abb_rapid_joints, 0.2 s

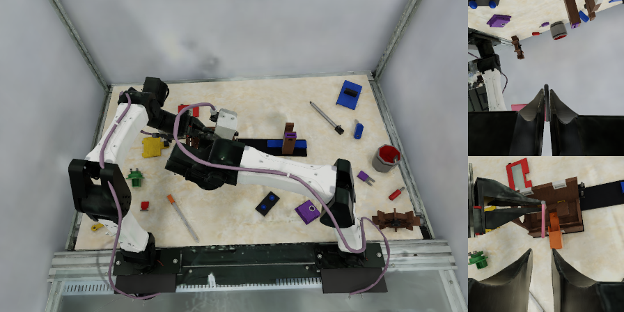R joints 76 112 117 -70 60 79, 242 89 275, 88 0 -47, -16 -95 -29, 21. L joints -11 96 87 -66 45 -89, 316 102 234, 6 -72 -69, 94 -19 28, 4. Camera -194 7 963, 51 2 -86, -2 -100 -4
T_ROB_R: MoveAbsJ [75.6,112.3,117.3,-69.7,59.6,78.8], vmax, fine, tool0;
T_ROB_R: g_MoveTo 21.2;
T_ROB_L: MoveAbsJ [-10.7,96.4,86.9,-65.8,44.7,-88.6], vmax, fine, tool0;
T_ROB_L: g_MoveTo 4.3;

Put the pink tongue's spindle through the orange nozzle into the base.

T_ROB_R: MoveAbsJ [75.5,112.2,117.6,-69.9,59.2,79.2], vmax, fine, tool0;
T_ROB_R: g_MoveTo 20.7;
T_ROB_L: MoveAbsJ [-10.6,97.0,87.2,-66.3,44.5,-88.1], vmax, fine, tool0;
T_ROB_L: g_MoveTo 0.0;
